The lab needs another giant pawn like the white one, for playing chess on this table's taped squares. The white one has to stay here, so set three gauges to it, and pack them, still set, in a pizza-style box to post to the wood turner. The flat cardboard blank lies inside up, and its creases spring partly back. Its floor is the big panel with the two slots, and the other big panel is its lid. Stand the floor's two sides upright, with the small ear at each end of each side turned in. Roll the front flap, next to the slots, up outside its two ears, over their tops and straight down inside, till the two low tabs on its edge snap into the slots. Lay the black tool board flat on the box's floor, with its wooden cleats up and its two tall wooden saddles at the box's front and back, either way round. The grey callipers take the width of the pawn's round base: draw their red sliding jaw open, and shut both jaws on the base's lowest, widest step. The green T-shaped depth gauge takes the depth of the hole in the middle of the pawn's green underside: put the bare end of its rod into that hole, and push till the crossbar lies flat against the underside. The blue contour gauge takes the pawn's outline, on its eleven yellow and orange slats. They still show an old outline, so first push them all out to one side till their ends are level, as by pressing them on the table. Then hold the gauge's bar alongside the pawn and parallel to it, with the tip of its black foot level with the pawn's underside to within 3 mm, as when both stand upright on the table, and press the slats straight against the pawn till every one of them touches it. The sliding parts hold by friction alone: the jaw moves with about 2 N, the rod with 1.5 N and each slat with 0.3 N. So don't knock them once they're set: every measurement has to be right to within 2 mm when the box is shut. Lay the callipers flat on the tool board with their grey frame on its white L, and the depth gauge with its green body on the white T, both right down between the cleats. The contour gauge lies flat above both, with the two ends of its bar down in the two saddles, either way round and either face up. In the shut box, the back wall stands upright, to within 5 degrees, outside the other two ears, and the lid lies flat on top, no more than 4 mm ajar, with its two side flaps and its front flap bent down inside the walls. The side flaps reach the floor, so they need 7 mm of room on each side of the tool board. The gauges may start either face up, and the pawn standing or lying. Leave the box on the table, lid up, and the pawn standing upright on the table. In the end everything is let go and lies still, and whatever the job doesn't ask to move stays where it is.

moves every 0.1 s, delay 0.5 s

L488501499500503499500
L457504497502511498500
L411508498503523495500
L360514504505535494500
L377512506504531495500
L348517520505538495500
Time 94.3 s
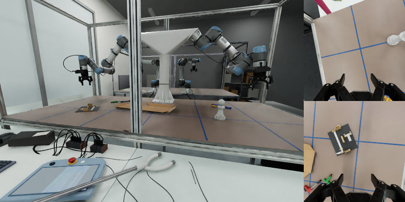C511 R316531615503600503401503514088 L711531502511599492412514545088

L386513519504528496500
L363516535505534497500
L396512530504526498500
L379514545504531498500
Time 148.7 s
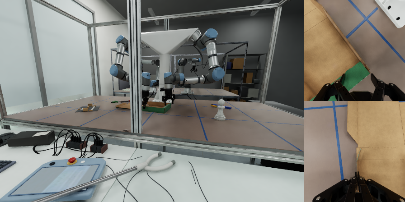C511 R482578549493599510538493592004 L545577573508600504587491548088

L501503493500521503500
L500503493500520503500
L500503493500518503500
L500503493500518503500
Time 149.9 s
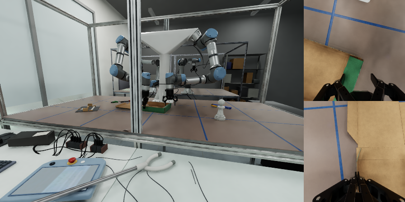C511 R482578549493599510538493592004 L547578567506600500600494493088

L500502497500509502500
L500502497500509502500
L500502497500509502500
L500502497500510501500
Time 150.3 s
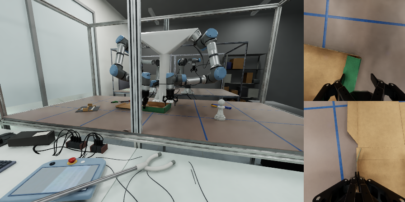C511 R482578549493599510538493592004 L547579566504600500598496483088

L501502497501510501500
L501502497501510501500
L501502497501510502500
L501502497500507501500
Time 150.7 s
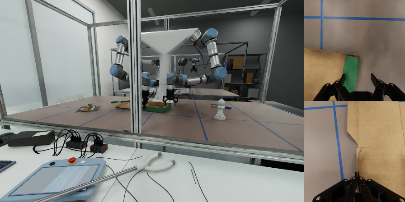C511 R482578549493599510538493592004 L546579565503600500597497475088

L501502498500505501500
hold
hold
hold
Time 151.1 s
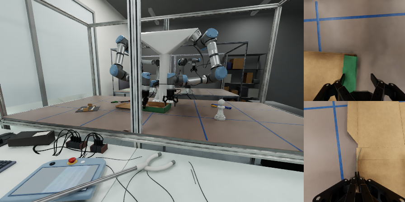C511 R482578549493599510538493592004 L546579564501600500594499467088

hold
L499499501500500500472
L497497502500500500472
L495496503500500500472
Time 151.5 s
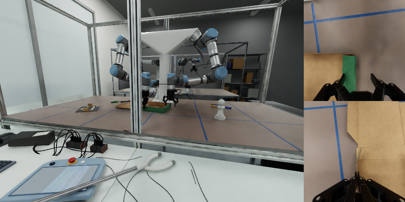C511 R482578549493599510538493592004 L546580564500600500593500463088

L493494504
L495496504500500500487
R498501500 L498498503
R498501500 L497499503
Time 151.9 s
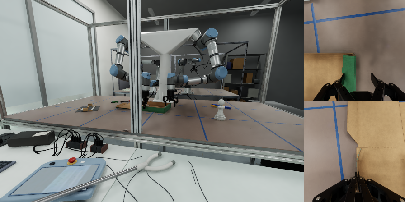C511 R482578549493599510538493592004 L546580564500600500593500462088

R498501500 L498499503
R498501500 L498500503
R498501500 L498500503
R498501500 L498500502
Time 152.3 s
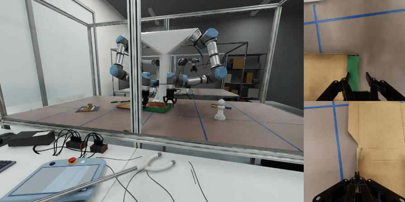C511 R482578549493599511538493592004 L545578564500600500593500462060

R498501500 L499500502
R498501500
R498501500
R498501500
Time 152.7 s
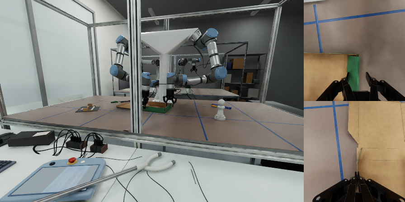C511 R482578549493599511538493592004 L545578564500600500593500462060

R498501500
R498501500 L500500499500500500475
L499500500500500500475
L498501500500500500475
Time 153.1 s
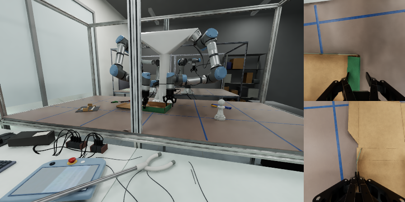C511 R482578549493599511538493592004 L544578565500600500593500462060

L497501500
R498501500 L498502500500500499490
R497501500 L500503500
R497501500 L500502501
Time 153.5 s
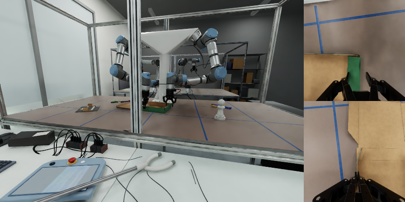C511 R482578549493599510538493592004 L544578565500600500593500462060

R497501500
R498501500
R498501500
R497501500
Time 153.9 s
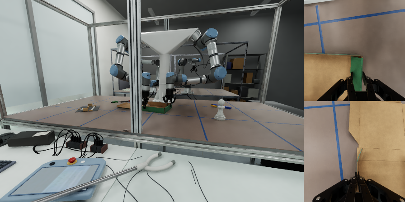C511 R482578549493599510538493592004 L543578565499600500592500462035

R498501500
R498501500
R497501499
R497501499
R497501500
R497501500500500500530 L500501500500500500488
R498501500500500500530 L499501500500500500488
R498501500500500500530 L498502500500500500488
R497501500500500500530 L497502501
R498494499500500500522 L498502500
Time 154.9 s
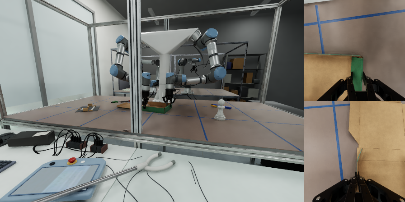C511 R482578549493599510538493592004 L543578565500600500592500462035

R498488499500500500506 L497502500
R498482499 L498502500
R499477498 L498502500
R499475498 L498502500
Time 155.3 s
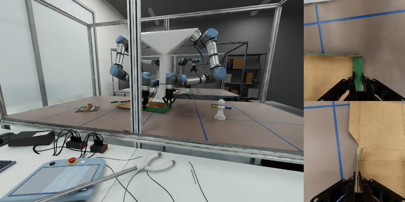C511 R482578549493599510538493592020 L543579565501600500592499462024

R499475499 L499502500
R499476499 L499502500
R499477499
R499478498 L499501500
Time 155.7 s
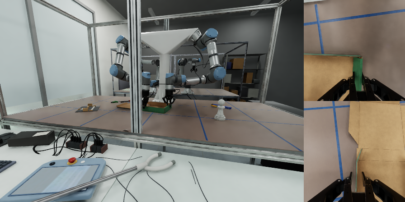C511 R482577549493599511538493592034 L543579565501600500592499462023

R499480498 L499501500
R499482498
R499483498 L499501500
R499484498
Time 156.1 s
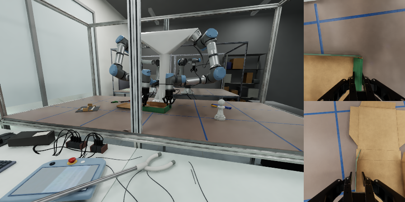C511 R482571549493599511538493592034 L543580565501600500592499462023

R500485498 L499501500
R500486498
R500487498 L500501500
R500488498
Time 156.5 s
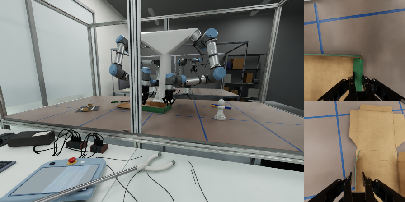C511 R482567549493599511538493592034 L543580565501600500592499462023

R500489498
R501490498 L500501500
R501490498
R501491498
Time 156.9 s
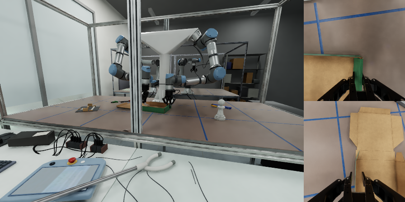C511 R482564549493599511538493592034 L542581565500600500592500462023

R501491497
R501491497
R501492497
R501492497
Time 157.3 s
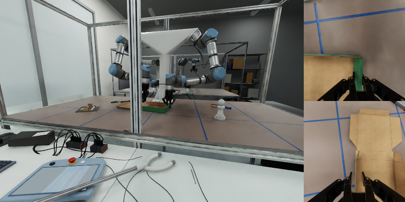C511 R481562550493599511538493592034 L542581565500600500592500462023

R501492498
R501492498 L500501500
R501493498
R501494498 L500503500
